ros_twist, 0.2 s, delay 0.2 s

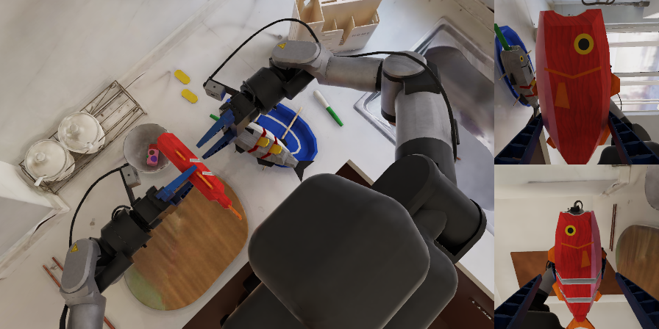R 360 -54 385, 0 100 0, -1 0 -100, 100. L 336 2 385, 0 -100 0, 0 0 100, 77. Camera 141 30 1240, 15 -15 -98, -70 -71 0

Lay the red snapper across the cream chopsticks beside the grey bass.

right_twist: {linear: {x: 0.000, y: 0.035, z: -0.001}, angular: {x: 0.00, y: 0.00, z: 0.00}}
right_gripper: {position: 0.101}
left_twist: {linear: {x: 0.000, y: 0.000, z: 0.000}, angular: {x: 0.00, y: 0.00, z: 0.00}}
left_gripper: {position: 0.036}
